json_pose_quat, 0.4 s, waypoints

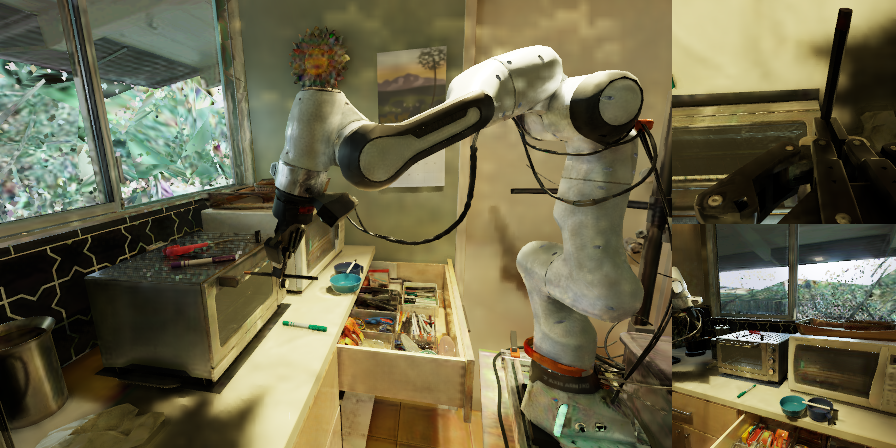R 543 229 282, 32 0 -95, -5 100 -1, 7. Camera 203 765 517, 36 -90 -23, -93 -36 -4
{"arm": {"position": [0.543, 0.229, 0.282], "rotation": [0.163, -0.026, 0.986, -0.002], "gripper": 0.007}}

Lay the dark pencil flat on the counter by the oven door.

{"arm": {"position": [0.562, 0.208, 0.123], "rotation": [0.160, -0.186, 0.969, 0.033], "gripper": 0.000}}
